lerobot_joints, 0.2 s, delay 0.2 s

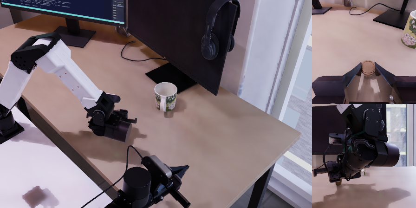R joints -62 124 73 -44 -62 -97, 299 -236 31, 74 46 -48, 52 -85 -1, 25. Camera -254 -951 862, 54 52 -66, 69 -72 -1
{"j1.pos": -61.6, "j2.pos": 124.0, "j3.pos": 72.7, "j4.pos": -44.0, "j5.pos": -61.8, "j6.pos": -96.9, "grip.pos": 29}

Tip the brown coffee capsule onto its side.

{"j1.pos": -61.7, "j2.pos": 125.4, "j3.pos": 72.3, "j4.pos": -42.9, "j5.pos": -63.6, "j6.pos": -97.5, "grip.pos": 16}
